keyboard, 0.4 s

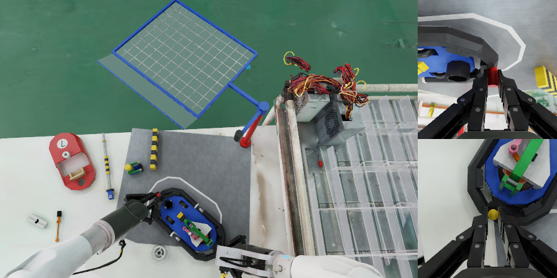R 69 867 -60, -49 87 8, 16 0 99, 13. L -138 871 111, 43 76 49, -76 1 65, 13. Camera 918, 4 94 34, 100 -4 0

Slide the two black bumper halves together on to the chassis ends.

R> x13 L> x13
